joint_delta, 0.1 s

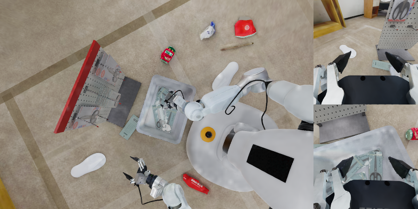R joints -51 66 -17 101 71 -22 69, 447 -120 159, 56 -12 -82, -24 -97 -3, 95. L joints 57 -20 15 -112 -65 -10 -37, 505 324 309, 90 0 -43, 0 -100 0, 95. Camera 465 -18 1184, 1 -4 -100, -93 -37 0

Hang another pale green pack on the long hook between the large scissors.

R500498523478555468507501 L500500500500500500500501
